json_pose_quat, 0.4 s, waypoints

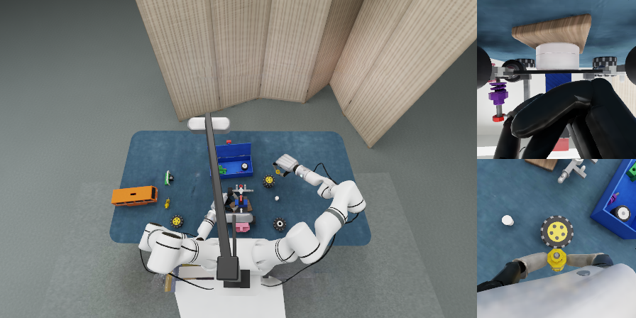R 444 -233 130, -12 38 -92, 81 58 14, 22, tips -1 95 123, -16 115 150, -14 79 81, -30 80 71, -46 83 61. L 282 2 79, 1 -95 -31, 100 1 0, 30, tips 0 91 123, 20 120 148, 18 80 81, 34 81 71, 54 79 71. Camera -100 -13 1288, 48 0 -88, -2 -100 -1
{"right": {"position": [0.444, -0.233, 0.130], "rotation": [0.141, -0.435, -0.877, -0.149], "gripper": 0.022, "thumb": [-0.001, 0.095, 0.123], "index": [-0.016, 0.115, 0.150], "middle": [-0.014, 0.079, 0.081], "ring": [-0.030, 0.080, 0.071], "little": [-0.046, 0.083, 0.061]}, "left": {"position": [0.282, 0.002, 0.079], "rotation": [0.420, 0.568, 0.574, -0.414], "gripper": 0.030, "thumb": [0.000, 0.091, 0.123], "index": [0.020, 0.120, 0.148], "middle": [0.018, 0.080, 0.081], "ring": [0.034, 0.081, 0.071], "little": [0.054, 0.079, 0.071]}}

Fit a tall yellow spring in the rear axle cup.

{"right": {"position": [0.396, -0.124, 0.125], "rotation": [0.333, -0.387, -0.814, -0.277], "gripper": 0.000}, "left": {"position": [0.284, 0.004, 0.078], "rotation": [0.418, 0.568, 0.578, -0.411], "gripper": 0.000, "thumb": [0.000, 0.090, 0.124]}}
